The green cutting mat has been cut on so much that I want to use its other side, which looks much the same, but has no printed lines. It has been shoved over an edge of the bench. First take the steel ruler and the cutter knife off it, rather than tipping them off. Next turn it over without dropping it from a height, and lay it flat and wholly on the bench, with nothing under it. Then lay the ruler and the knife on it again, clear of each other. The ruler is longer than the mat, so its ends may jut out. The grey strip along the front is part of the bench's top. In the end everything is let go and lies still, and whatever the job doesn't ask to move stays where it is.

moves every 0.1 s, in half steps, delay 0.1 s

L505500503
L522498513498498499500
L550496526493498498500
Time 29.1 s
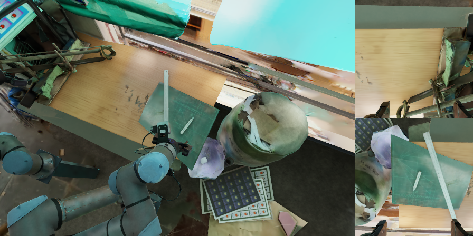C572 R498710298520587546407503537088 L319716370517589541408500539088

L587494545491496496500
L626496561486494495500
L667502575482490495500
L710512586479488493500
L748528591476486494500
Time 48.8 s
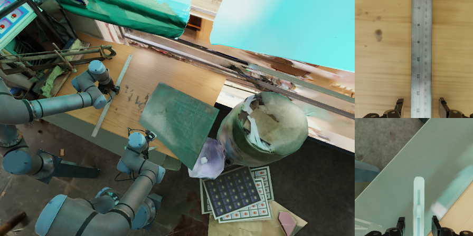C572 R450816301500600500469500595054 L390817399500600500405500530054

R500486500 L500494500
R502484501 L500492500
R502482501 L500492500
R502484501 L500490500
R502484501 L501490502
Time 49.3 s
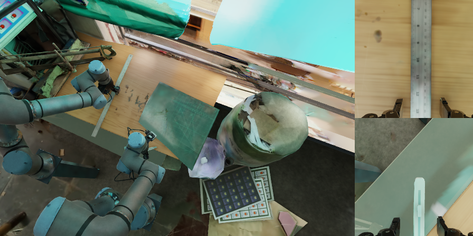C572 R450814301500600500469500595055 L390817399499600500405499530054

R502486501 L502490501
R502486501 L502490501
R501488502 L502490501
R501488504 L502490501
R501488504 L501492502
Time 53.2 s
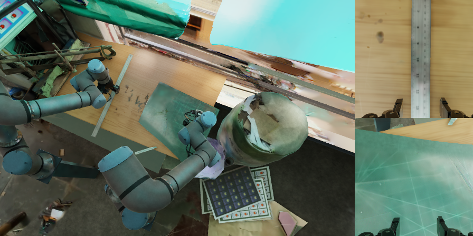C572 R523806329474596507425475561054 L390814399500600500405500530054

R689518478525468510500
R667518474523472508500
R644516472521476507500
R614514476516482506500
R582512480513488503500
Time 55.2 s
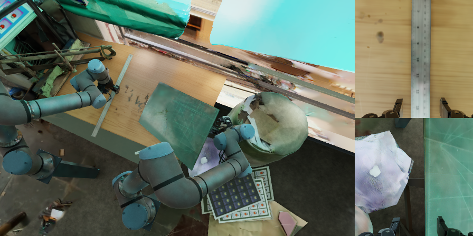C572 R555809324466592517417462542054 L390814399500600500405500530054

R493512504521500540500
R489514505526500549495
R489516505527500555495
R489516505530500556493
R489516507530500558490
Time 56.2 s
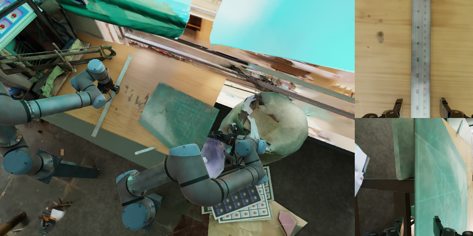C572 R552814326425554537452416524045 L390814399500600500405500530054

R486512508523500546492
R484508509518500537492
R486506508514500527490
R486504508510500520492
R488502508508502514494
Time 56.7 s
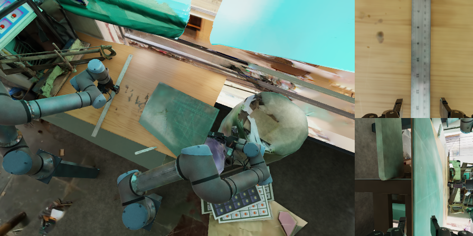C572 R549816327415533542471406515037 L390814399500600500405500530054

R488502508507502511494
R488502508505500509500
R487502506504500507500
R489502505503500505500
R487500506503500505500
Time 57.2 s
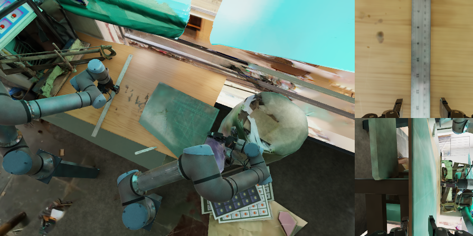C572 R547816328414527543476404513030 L390814399500600500405500530054

R489500507
R489500505503500505500
R489500505
R491502505
R493502504
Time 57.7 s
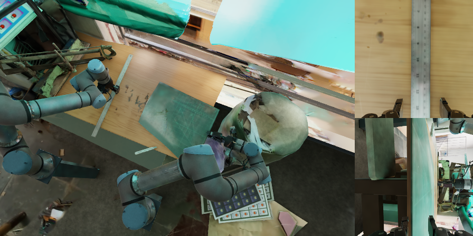C572 R546816329414525544478403511030 L390814399500600500405500530054

R493502504501500504500
R493500504
R491500505502500506500
R493500504
R491500505
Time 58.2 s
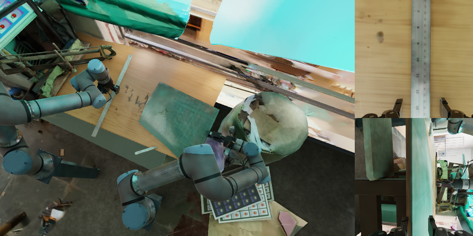C572 R545816329413523544480403511030 L390814399500600500405500530054

R491500506503500503500
R493500506
R493502504
R497502503
hold
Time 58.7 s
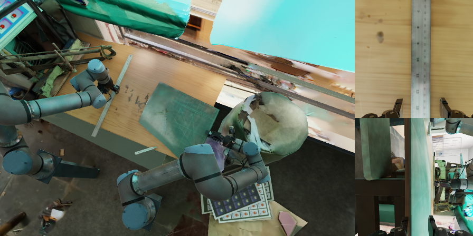C572 R544816330413521544481402510030 L390814399500600500405500530054

hold
hold
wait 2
R498498501501500502470
R500498500501500502470
R500498500500500500470
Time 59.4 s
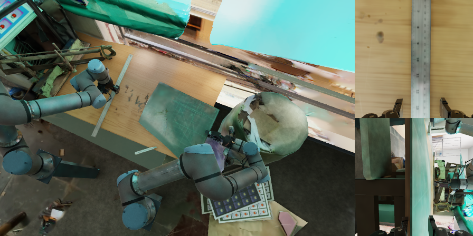C572 R544816330413521544481402509030 L390814399500600500405500530054

hold
R500500500500500500483
R500500500500500500495
R500500500500500500495
R500500500500500500495
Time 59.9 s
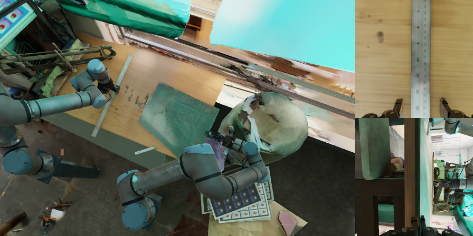C572 R544816330413521544482402509005 L390814399500600500405500530054

R498488501496500493495
R494478502491500484495
R491468505487500476495
R489462505486500473495
R489458505486500471495
R489456505486500471496
R489454505485500469496
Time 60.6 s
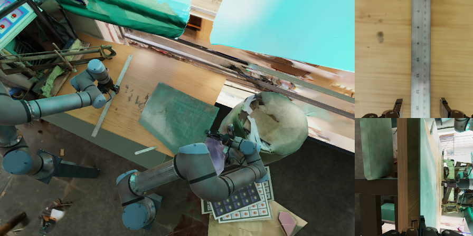C572 R543811331416534542470406516004 L390814399500600500405500530054

R489456505486500471496
R487454506485500469496
R487454506485500469496
R487454506483500469496
R489456505484500471496
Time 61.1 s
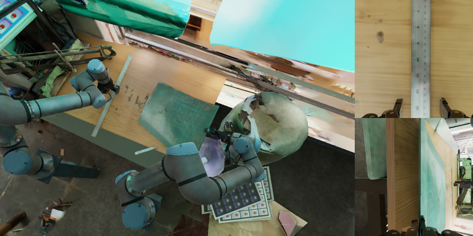C572 R541805332423550539455414523004 L390814399500600500405500530054

R489456505483500469496
R489454505483500469496
R489454505485500469496
R488454503485500469496
R490454503485500469496
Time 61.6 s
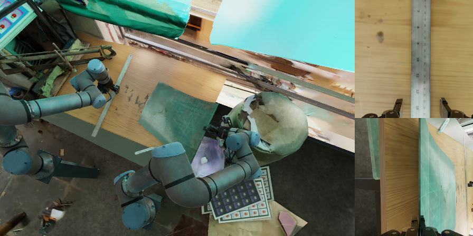C572 R539798333432565534442424529004 L390814399500600500405500530054

R490454503485500469496
R491454505485500469496
R491454505485500469496
R493466504487500476496
R496476501491500484496
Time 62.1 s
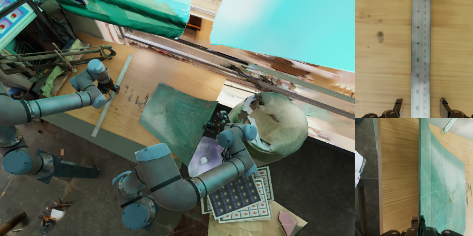C572 R538792333443577529431436535004 L390814399500600500405500530054

R498486501495500491496
R500492500
R500496500
hold
R498488507498498499496
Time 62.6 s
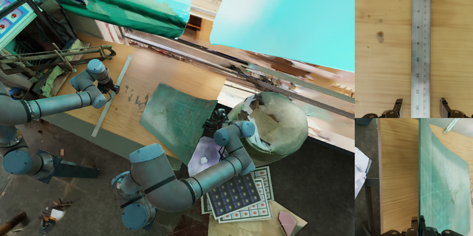C572 R538790333446580527429440536004 L390814399500600500405500530054

R489464528490496494496
R475424561480494487496
R452372598470490479496
R422318633463490469496
R429344612470492473496
R399306625467494463496
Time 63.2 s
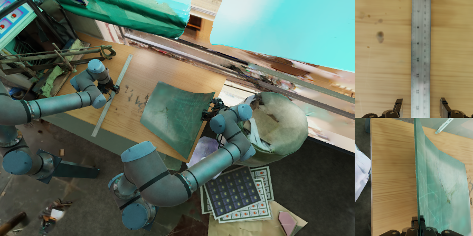C572 R532774346454587514422452540004 L390814399500600500405500530054

R365270628470496456496
R383310602477498463496
R349274601480500456496
R382332569487500466496
R354300564490502461496
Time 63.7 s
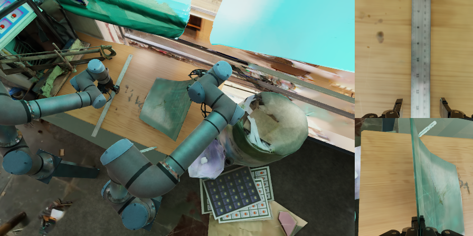C572 R514744362473596501414475544004 L390814399500600500405500530054

R332280554494504456496
R361320539496504464496
R352314527500506463496
R363332514502506468496
R386362506503504474496
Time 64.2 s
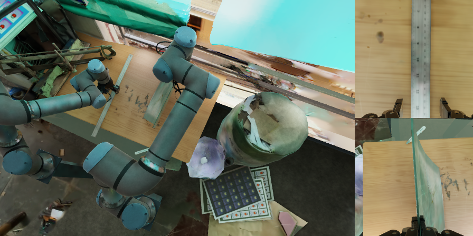C572 R493716369492600498411494546004 L390814399500600500405500530054

R417400500504504482497
R448440498503502489496
R472468497
R485484500
R494492500
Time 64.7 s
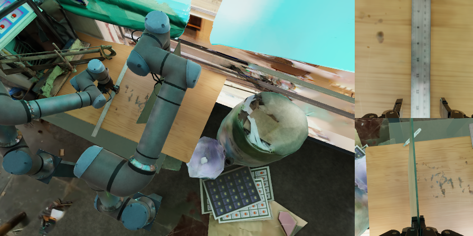C572 R483705369500600500412500547004 L390814399500600500405500530054

R496496499
hold
hold
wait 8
R502500499500540500497
R502500499500580500497
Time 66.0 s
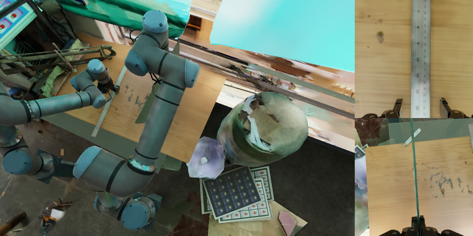C572 R482704369500600500412500548004 L390814399500600500405500530054

R502500499500624500497
R500500500500656500497
R501500502500676500497
R501500502500686500497
R501500502500692500497
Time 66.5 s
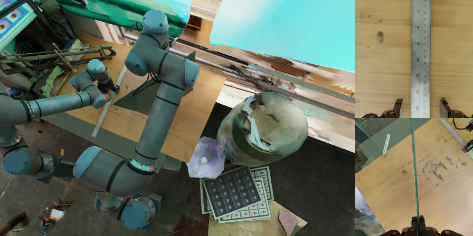C572 R482704369500600500463500593004 L390814399500600500405500530054

R501500502500700500497
R501500502500706500497
R501500502500712500497
R501500502500718500497
R501500502500724500497
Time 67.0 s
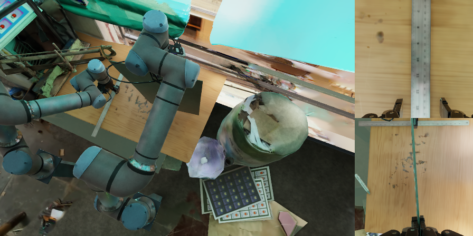C572 R482704369500600500548500588004 L390814399500600500405500530054

R501500502500732500497
R501500502500738500497
R502502501500738500497
R502502501500736500497
R506512498502696516497
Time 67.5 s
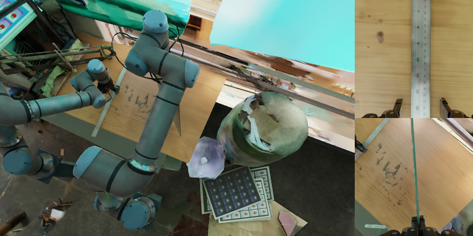C572 R482704369500600500598500518004 L390814399500600500405500530054

R508522498506656531497
R507522496508614529497
R509528495513574540497
R511532495516540545497
R513536494522520550497
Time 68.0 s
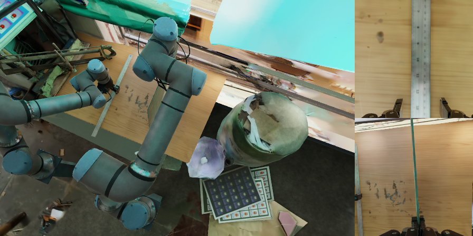C572 R483707369487599507589515457004 L390814399500600500405500530054

R515538494527510553497
R511530495522504542497
R511530495524502543497
R511532495525500545497
R513534494528500548497
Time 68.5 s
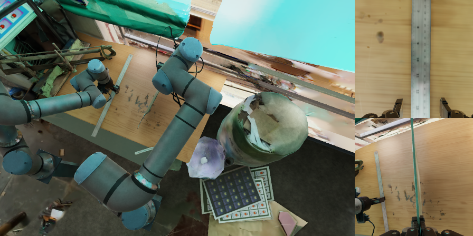C572 R485712368466592518581539456004 L390814399500600500405500530054

R515538494529500552497
R511528495524500541497
R511528495524502543497
R511530495525502545497
R512534492526502549497
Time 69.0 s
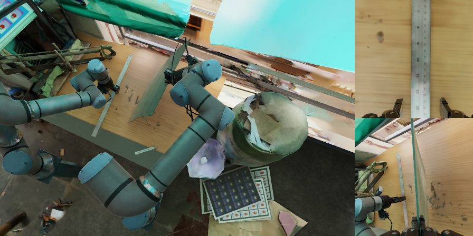C572 R487717367443577530568564464004 L390814399500600500405500530054

R514536492529500554497
R513530494522500542496
R515532496522500544496
R515534496525502545496
R517538495518502537496
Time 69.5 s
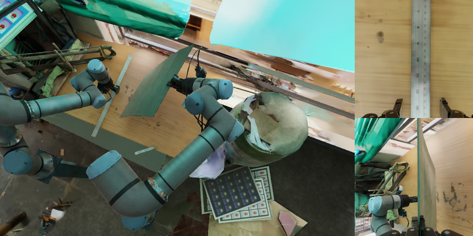C572 R488722366427557539550582474004 L390814399500600500405500530054

R519542493514502527496
R521544492509502516496
R523546492505502509496
R522546490
R522546490
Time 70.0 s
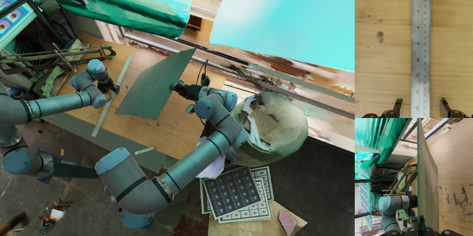C572 R491727365422546542540589479004 L390814399500600500405500530054

R522546490
R522548490
R522548490
R522548490
R522548490499500502496
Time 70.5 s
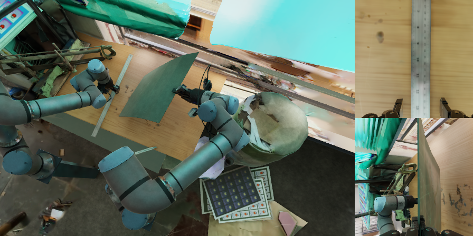C572 R495734363422545543540589479004 L390814399500600500405500530054

R522548490
R522548490
R522548490
R522548490501500502496
R522548488
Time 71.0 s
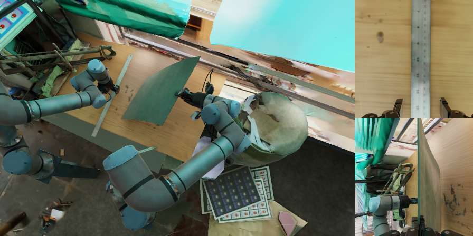C572 R498740361422545543539589479004 L390814399500600500405500530054

R522548488
R522550488
R522550488
R522550490501500502496
R522548490
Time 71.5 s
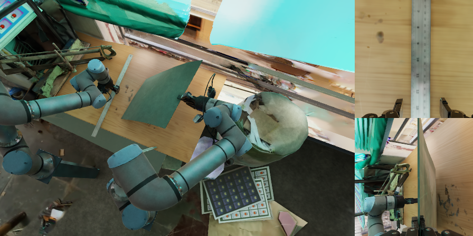C572 R501747360421544543539590479004 L390814399500600500405500530054

R522548490
R522548490499498504496
R520548488
R516538491
R514538490
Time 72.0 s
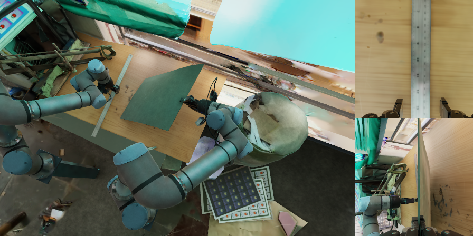C572 R504753358421543543538590480004 L390814399500600500405500530054

R516540490
R518542489
R520546488
R520548488
R520548488
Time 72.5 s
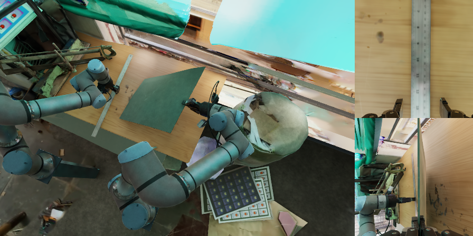C572 R507759357420543543538590480004 L390814399500600500405500530054

R520548488
R520548490
R520550490
R520550490
R518550491
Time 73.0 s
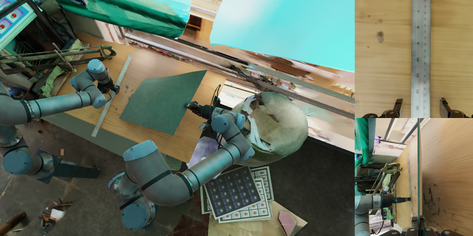C572 R510765355420543543538590480004 L390814399500600500405500530054

R518550489
R518550489
R518552489
R516552491
R516552491
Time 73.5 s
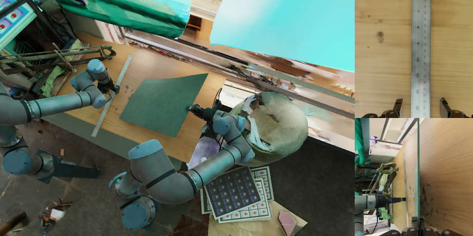C572 R513772354420543543538590480004 L390814399500600500405500530054

R512540492
R512540492
R512540492
R514544492
R516548491
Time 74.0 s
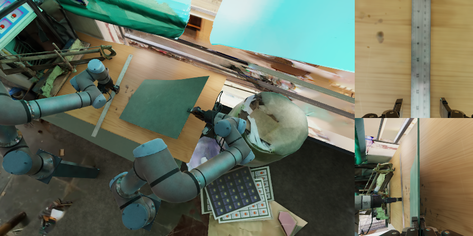C572 R515778353420543543538590480004 L390814399500600500405500530054

R518550489
R518550489
R518550489
R518550489
R512540492
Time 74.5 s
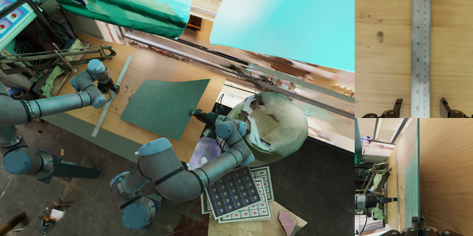C572 R518784352420543543538590480004 L390814399500600500405500530054

R512540492
R512542492
R514544492
R516548490
R516550490
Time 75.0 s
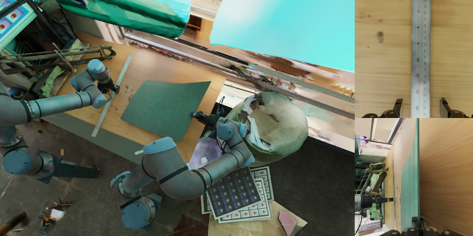C572 R520790351420543543538590480004 L390814399500600500405500530054

R516550490
R516550490
R516550490
R512540492
R512538492
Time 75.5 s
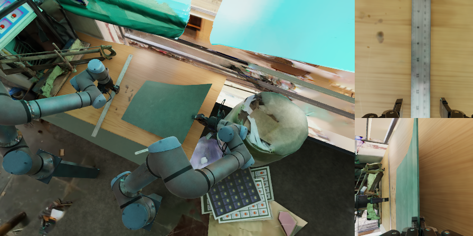C572 R522797349420543543538590480004 L390814399500600500405500530054

R512536492
R512536492
R513534494
R513532494
R511530495
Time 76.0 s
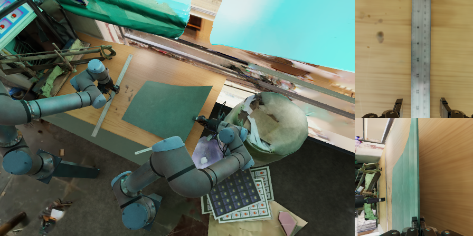C572 R524802348420543543538590480004 L390814399500600500405500530054

R511528495
R509526495
R509524495
R507522496
R507520496
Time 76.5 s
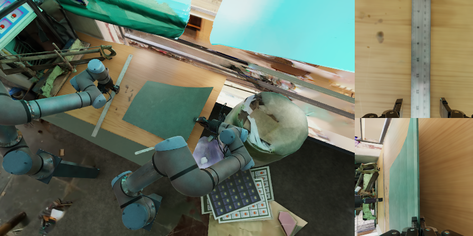C572 R525805348420543543538590480004 L390814399500600500405500530054

R507518496
R505518497
R505516497
R505516497
R505514497
